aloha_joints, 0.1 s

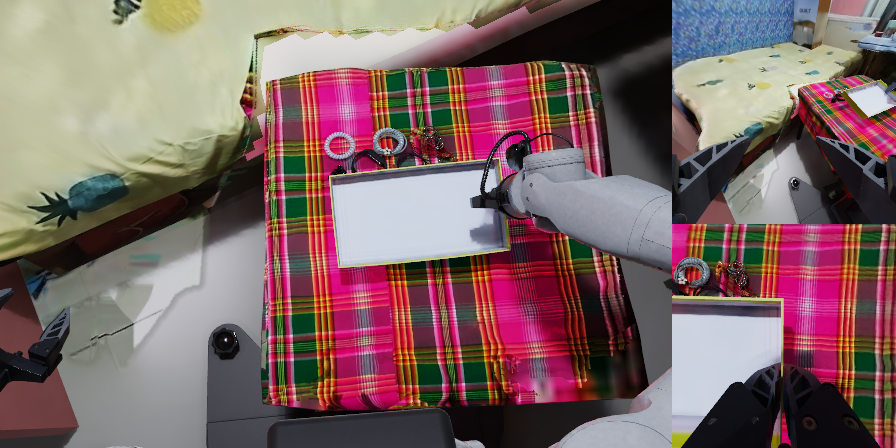R joints -12 -30 -29 -95 120 26 -31, 407 -291 73, 25 3 -97, 5 -100 -1, 2. L joints 133 -73 -149 -120 -13 28 -69, 256 403 261, 75 -33 -57, -38 -92 3, 79. Camera 86 14 1169, 27 -2 -96, -8 -100 0
[2.315, -1.270, -2.596, -2.097, -0.232, 0.494, -1.206, 1.00, -0.210, -0.532, -0.508, -1.656, 2.090, 0.447, -0.541, 0.02]

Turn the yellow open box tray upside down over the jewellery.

[2.315, -1.270, -2.596, -2.097, -0.232, 0.494, -1.206, 1.00, -0.226, -0.467, -0.513, -1.739, 1.964, 0.307, -0.499, 0.00]
